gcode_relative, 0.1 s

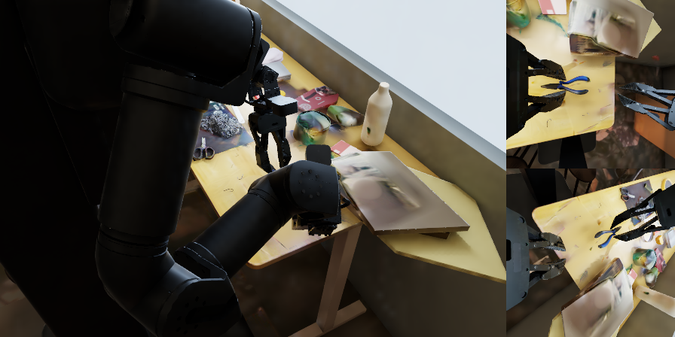R 266 -150 54, 25 43 -87, 87 -49 1, 21. L 287 45 57, -1 -40 -92, -100 -1 1, 28. Camera -119 -624 783, 33 66 -68, 89 -45 0

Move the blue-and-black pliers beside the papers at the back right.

T1 G91 G1 X-0.7 Y-2.4 Z0.9 A-0.2 B-0.3 C-1.6 S20.2
T2 G91 G1 X5.6 Y-22.4 Z-0.9 A-0.6 B0.2 C-5.7 S0.0
